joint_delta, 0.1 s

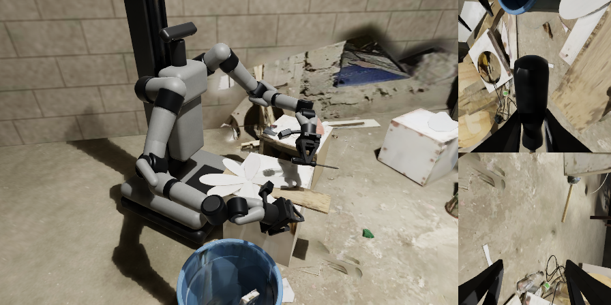R joints -11 40 8 -91 -29 -39 -53, 621 -274 435, 62 54 -57, 57 19 80, 56. L joints -30 30 -26 -98 -32 -32 -56, 578 -14 479, 26 -73 -63, -38 53 -76, 20. Torso joints 117. Base. Camera 722 -850 1064, -40 72 -56, 87 48 0

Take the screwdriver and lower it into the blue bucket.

R500498500489557492476499 L511478507503500536521480 B500500500
